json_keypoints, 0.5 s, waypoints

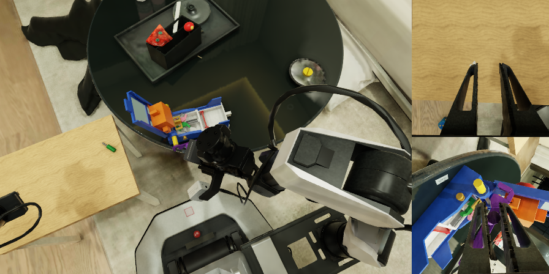R 345 -64 120, 59 47 -66, 32 61 72, 11. L 389 357 153, 58 4 -81, 6 -100 0, 21. Camera 157 -33 742, 31 -13 -94, -39 -92 0
{"right": {"points": [274.3, -119.8, 198.5, 340.0, -73.1, 108.4, 350.1, -54.2, 130.9]}, "left": {"points": [319.2, 352.0, 250.8, 390.6, 335.9, 153.4, 387.9, 377.2, 153.4]}}

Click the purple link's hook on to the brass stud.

{"right": {"points": [304.4, -133.9, 146.8, 385.9, -98.1, 65.8, 387.7, -81.8, 77.2]}, "left": {"points": [319.3, 352.0, 250.7, 390.5, 335.5, 153.3, 387.8, 377.5, 153.3]}}
